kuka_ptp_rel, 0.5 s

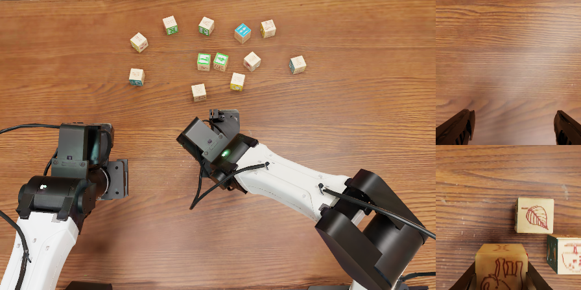R joints 47 108 68 -34 18 45, 308 6 53, 41 -1 -91, 2 -100 1, 30. L joints -6 63 45 -49 -3 -6, 250 233 140, 40 0 -92, 1 -100 0, 55. Camera 29 28 909, 33 -1 -94, -2 -100 0

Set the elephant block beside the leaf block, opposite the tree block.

R: PTP_REL {A1 -0.28, A2 3.52, A3 0.13, A4 3.77, A5 -0.37, A6 0.21}
R: GRIP(17.6)
L: GRIP(56.1)
